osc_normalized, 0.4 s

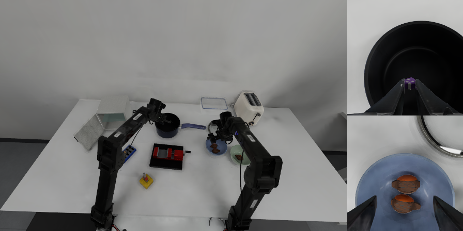R 405 -268 90, 23 6 -97, 23 -97 0, 62. L 530 74 127, 55 -29 -78, -45 -89 1, 13. Camera -80 8 824, 68 -1 -73, 3 -100 3

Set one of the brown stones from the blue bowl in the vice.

[0.000, 0.000, 0.000, 0.000, 0.000, 0.000, -0.39, 0.044, -0.076, 0.001, -0.008, -0.028, 0.016, 0.85]
